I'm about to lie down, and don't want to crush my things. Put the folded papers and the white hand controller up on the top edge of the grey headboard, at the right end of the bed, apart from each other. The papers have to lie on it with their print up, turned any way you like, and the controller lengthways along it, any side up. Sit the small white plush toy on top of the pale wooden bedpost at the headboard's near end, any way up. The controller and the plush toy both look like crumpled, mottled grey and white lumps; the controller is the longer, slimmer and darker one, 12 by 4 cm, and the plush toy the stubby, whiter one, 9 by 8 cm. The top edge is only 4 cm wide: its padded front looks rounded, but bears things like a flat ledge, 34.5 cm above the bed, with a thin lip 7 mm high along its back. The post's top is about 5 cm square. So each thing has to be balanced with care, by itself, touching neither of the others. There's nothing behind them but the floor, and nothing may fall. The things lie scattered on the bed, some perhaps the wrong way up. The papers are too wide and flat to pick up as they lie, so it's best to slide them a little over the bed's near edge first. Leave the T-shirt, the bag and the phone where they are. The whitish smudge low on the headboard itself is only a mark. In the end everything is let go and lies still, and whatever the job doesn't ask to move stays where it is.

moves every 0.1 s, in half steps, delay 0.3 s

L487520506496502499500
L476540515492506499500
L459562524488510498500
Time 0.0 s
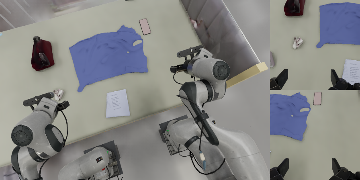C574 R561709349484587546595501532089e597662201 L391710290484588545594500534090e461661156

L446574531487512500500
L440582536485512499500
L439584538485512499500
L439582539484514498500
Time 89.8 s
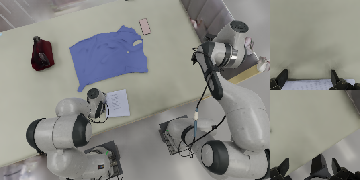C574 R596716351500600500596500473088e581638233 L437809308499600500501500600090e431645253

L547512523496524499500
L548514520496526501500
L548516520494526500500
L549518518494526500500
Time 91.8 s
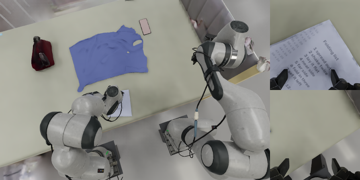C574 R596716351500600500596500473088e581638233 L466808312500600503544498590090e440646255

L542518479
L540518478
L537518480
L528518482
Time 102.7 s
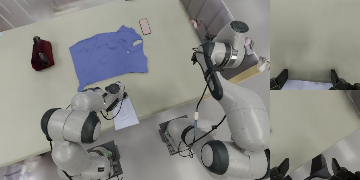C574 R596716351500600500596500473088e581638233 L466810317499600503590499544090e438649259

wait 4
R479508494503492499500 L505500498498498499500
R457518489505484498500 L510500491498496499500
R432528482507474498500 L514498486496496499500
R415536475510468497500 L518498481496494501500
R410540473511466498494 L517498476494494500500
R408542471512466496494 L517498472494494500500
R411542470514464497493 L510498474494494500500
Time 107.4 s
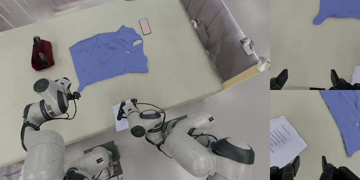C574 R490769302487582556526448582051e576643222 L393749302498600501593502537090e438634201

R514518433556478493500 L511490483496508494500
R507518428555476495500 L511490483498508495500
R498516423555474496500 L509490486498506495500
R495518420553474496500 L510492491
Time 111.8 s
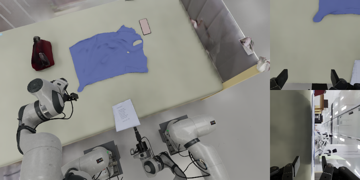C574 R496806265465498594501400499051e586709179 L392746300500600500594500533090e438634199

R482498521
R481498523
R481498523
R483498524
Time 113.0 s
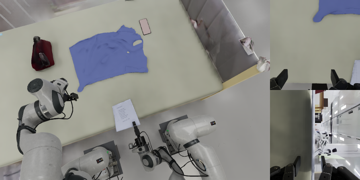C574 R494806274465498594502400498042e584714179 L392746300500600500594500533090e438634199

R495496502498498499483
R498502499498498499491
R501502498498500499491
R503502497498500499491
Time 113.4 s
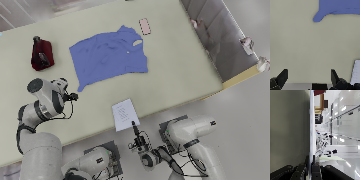C574 R492806274464498593501400499009e584714179 L392746300500600500594500533090e438634199

R503502497
R503502497
R503502497
R503502497
R503502497
R503502497
R503502497
R503502497
R503502497
R503502497
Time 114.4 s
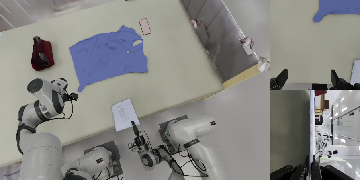C574 R492806274463499593501400500009e584713179 L392746300500600500594500533090e438634199

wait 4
R500480500
R500456500
R495428515
R490398533
R484394556
R482400572503504497491
R481410580504504495491
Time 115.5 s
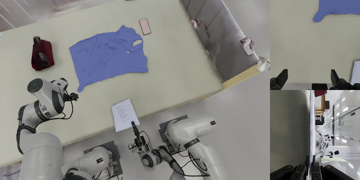C574 R492802274463501593502400501009e585710179 L392746300500600500594500533090e438634199

R479416582506504496491
R475410593506504496491
R473404603506504496491
R475396616508508496491
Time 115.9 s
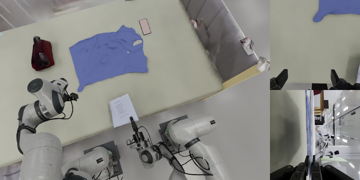C574 R489790283463501593502400502009e586704179 L392746300500600500594500533090e438634199

R477392626509510499491
R486394631509514499491
R494396634509516499491
R500406621511518498491
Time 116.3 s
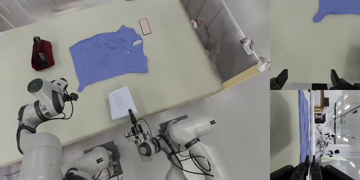C574 R487779296465503594501400504009e583703179 L392746300500600500594500533090e438634199

R505414610511518498491
R505422598511516498491
R509424591510516497491
R514424590510518497491
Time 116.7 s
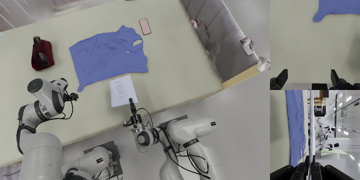C574 R489768314474504597501400504009e575705179 L392746300500600500594500533090e438634199

R516424589511518498491
R521426589510518497491
R525426590510520497491e420520515
R525424588510520497491e419518517
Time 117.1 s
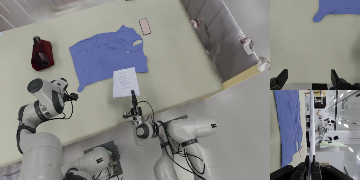C574 R493762326484504599501400504009e565707179 L392746300500600500594500533090e438634199

R530426588510520497491
R533428584510520497491
R538426582510518495491
R541424579510518495491e428516527
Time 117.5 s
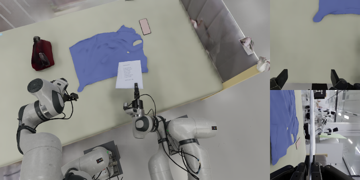C574 R499755337495504600501400504009e555707181 L392746300500600500594500533090e438634199

R545422576510518495491e430514528
R547424575510518497491
R551428570509518499491
R556428569508518496491
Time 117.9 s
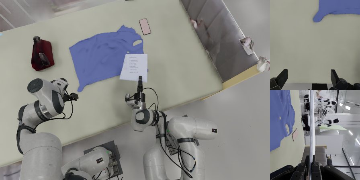C574 R507750348506504600501400504009e544706185 L392746300500600500594500533090e438634199

R557426565508518495491e436514536
R559424566508518495491e437514539
R560424562508518495491
R563426561508516496491
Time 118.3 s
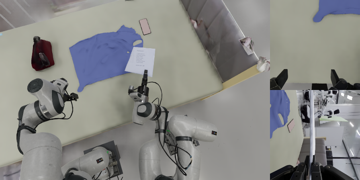C574 R517744357516505599503400505009e534704190 L392746300500600500594500533090e438634199

R566426558508516495491
R567426556508516495491e440522546
R569424555509516493491e442522549
R568424553509516493491
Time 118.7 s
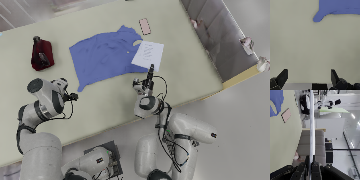C574 R528739365526506596504400505009e526703196 L392746300500600500594500533090e438634199

R568424553508516495491
R566424554510514495491
R565422556510514495491
R565420556509514493491e434542576
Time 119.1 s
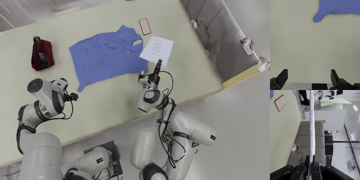C574 R541734371535508593504400507009e518702203 L392746300500600500594500533090e438634199

R567418556510514491491e436540583
R564418557510514491491
R564418559510514491491
R564420559510514491491
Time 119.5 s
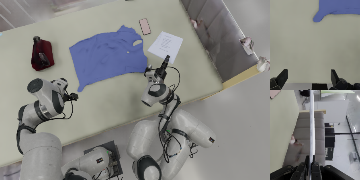C574 R554730376543509590506400507009e510703213 L392746300500600500594500533090e438634199

R564418559510514491491
R564418559510514489491e455540605
R564418559509514488491
R564418559507514488491e467524607
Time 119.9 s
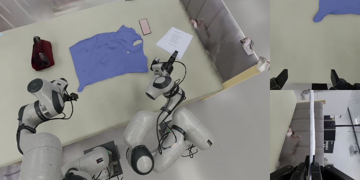C574 R566725382551511585508401508009e502704226 L392746300500600500594500533090e438634199

R564418559505514487491
R564420559505514487491
R565422560503514486491
R565426560502514488491
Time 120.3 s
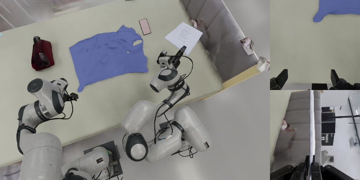C574 R579720387559511580510401506009e497705240 L392746300500600500594500533090e438634199

R565428560500514489491
R567430563499514491491
R568430563499514491491
R571428562499514491491
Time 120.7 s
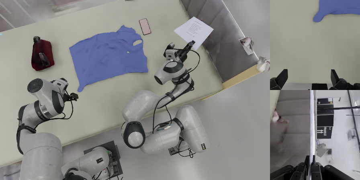C574 R591714393566509574509400504009e495703255 L392746300500600500594500533090e438634199

R573430563499516491491
R575432563500516489491
R574438565500514487491e530456588
R576446566500514487491e530478594
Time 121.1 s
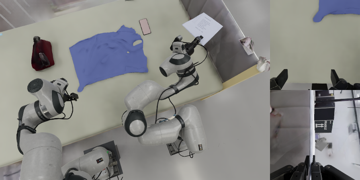C574 R602710399572510569510401504009e496697268 L392746300500600500594500533090e439634199

R579452569502514484491
R581458570503514480491
R578468571504512478491
R576470570505510474491
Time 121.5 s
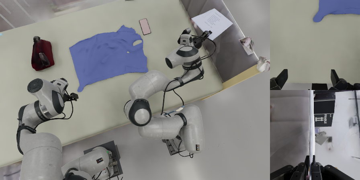C574 R615706404577510563510401504009e500690280 L392746300500600500594500533090e439634199

R574476572509510469491
R569484572510508467491
R566492575510506465491
R562496574510504465491
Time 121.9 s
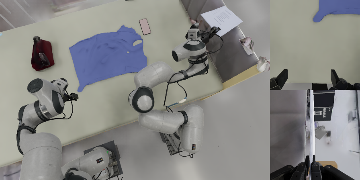C574 R629706410582508557508400503009e505693294 L392746300500600500594500533090e439634199

R541492564507500469491
R530498558507498470491
R519500554506498472491
R514502550507498475491
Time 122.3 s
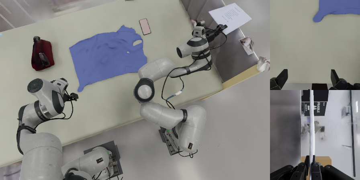C574 R641708416586499552500400499009e510706307 L392746300500600500594500533090e439634199

R509500546506498479491
R503498539505498481491
R498494533504498482491
R493494530504498482491
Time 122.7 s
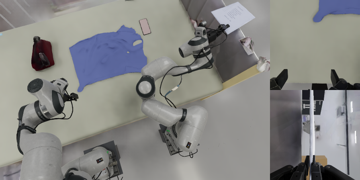C574 R647712420586494551494400497009e514717313 L392746300500600500594500533090e439634199

R490492526504498482491
R490494526506498483491
R490494526504498482491
R491490524504498484491
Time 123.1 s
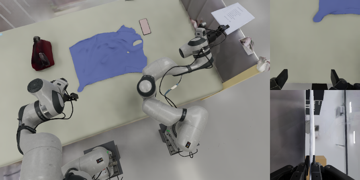C574 R648715421586493551493400497009e515721315 L392746300500600500594500533090e439634199

R489484526502498484491
R489478524502498484491
R489476524502498484491
R489476524502498484491
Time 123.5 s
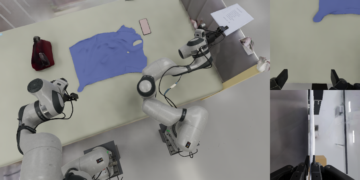C574 R649718422586492551493400496009e516723315 L392746300500600500594500533090e439634199

R489476524502498484491
R491480520501498485491
R495486515502498490491
R499492508500500494491
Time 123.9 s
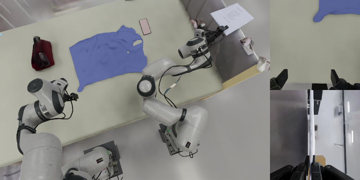C574 R648717422586490551491401495009e516723315 L392746300500600500594500533090e439634199

R501494503
R503496499
hold
hold
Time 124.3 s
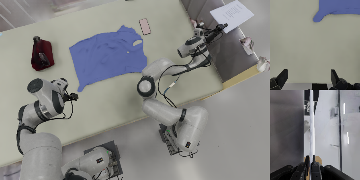C574 R647715425585485551486401494009e516725315 L392746300500600500594500533090e439634199

hold
hold
hold
R499510497
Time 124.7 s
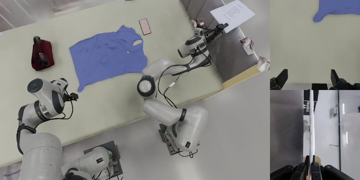C574 R648715425585485551486401495009e516725315 L392746300500600500594500533090e439634199

R501516498
R501520498
R501526498
R501530498
R500528500
R498526499e496486499
R497524501e496480499
R495518502
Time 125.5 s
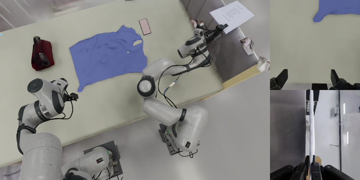C574 R648717425585486551486401495009e516726315 L392746300500600500594500533090e439634199

R492512504
R492506504504498506492
R493506502504498506491
R494504500504500506492
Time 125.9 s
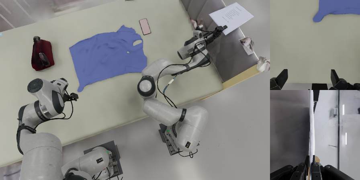C574 R648720424584484551483401497009e516726315 L392746300500600500594500533090e439634199

R496504501502500505492e494476498
R496504501
R496506499
R498504499
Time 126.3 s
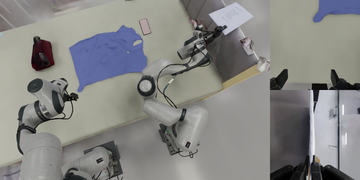C574 R648720425584484551483401496009e516726315 L392746300500600500594500533090e439634199

hold
hold
hold
hold
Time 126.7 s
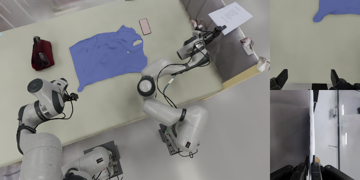C574 R647720425584484552484401495009e516725315 L392746300500600500594500533090e439634199

hold
hold
hold
hold
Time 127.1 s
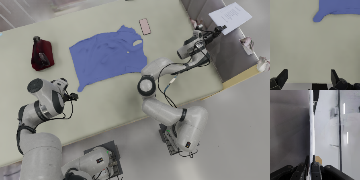C574 R648720425585485551486401494009e516723315 L392746300500600500594500533090e439634199

hold
hold
hold
R504502501
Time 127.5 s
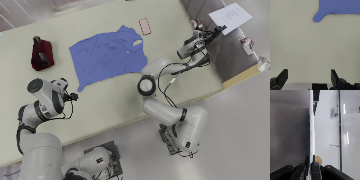C574 R648721425585486551486401495009e516722315 L392746300500600500594500533090e439634199

R508504503
R508504503
R508504503e504500506
R505502504502498501540e504500506
R502502505502498501540
R502504505504498501540
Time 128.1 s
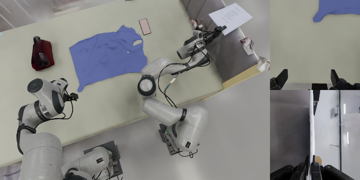C574 R648721425585486551486401496009e516722315 L392746300500600500594500533090e439634199

R502504505503498503538
R503504503501500503528
R503504503501500503519
R502504501501500503510e501500503
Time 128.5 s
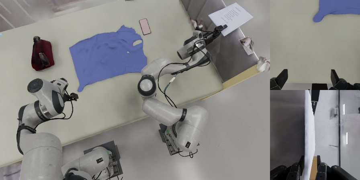C574 R648721425585485551485401496035e516722315 L392746300500600500594500533090e439634199

hold
hold
hold
hold
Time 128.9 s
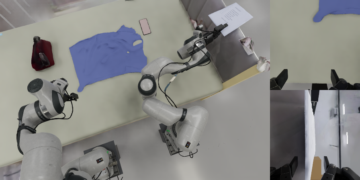C574 R649721425585485551485401495058e516722316 L392746300500600500594500533090e439634199

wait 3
R484504490
R469508480
R452510470
R440508459e448438443
R451500459e455426449
R456500458
R464500459
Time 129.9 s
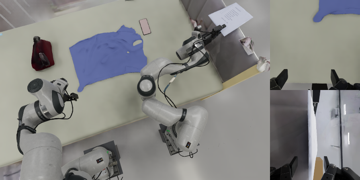C574 R645723425584486552487401494059e514721314 L392746300500600500594500533090e439634199

R469500461e475422459
R476498466497504497500e481426465
R479500469495504496500
R481498472
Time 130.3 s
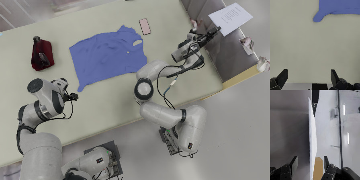C574 R638724421584486552487401493059e509714307 L392746300500600500594500533090e439634199

R484496473
R484496473498502495500e491456473
R484496473498502495500e491458473
R484496475498502495500
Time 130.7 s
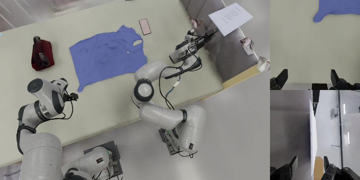C574 R634724419584486552488401493059e507707304 L392746300500600500594500533090e439634199

R489494479
R494492481
R500492483496502494500
R501492485496502492500
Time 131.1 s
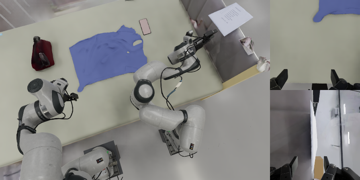C574 R632725417584486552488401493059e506703301 L392746300500600500594500533090e439634199

R501492485496502492500
R500490487496502492500
R500492489498502495500
R498494493
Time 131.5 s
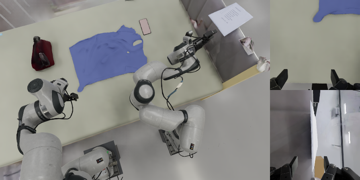C574 R632725416585487552489401493059e506702301 L392746300500600500594500533090e439634199

R498496495
R499500497
hold
hold
